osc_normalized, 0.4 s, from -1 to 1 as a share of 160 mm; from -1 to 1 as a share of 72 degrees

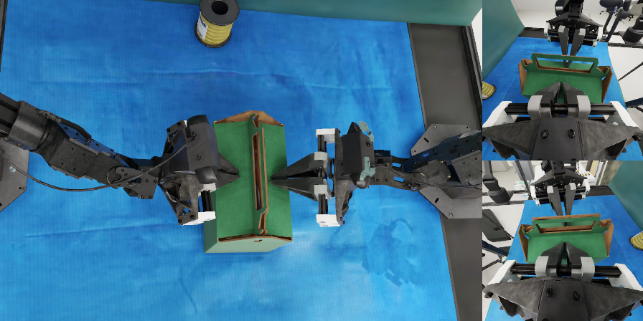R -56 -41 172, 8 88 -47, 100 -9 -1, 0. L -49 40 174, 10 -88 -47, -99 -11 0, 0. Camera -249 189 892, 29 -22 -93, -5 -98 21

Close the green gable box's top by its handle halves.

[-0.009, 0.034, -0.003, 0.004, -0.001, -0.002, 1.00, -0.007, -0.031, -0.010, -0.013, -0.002, 0.003, 1.00]
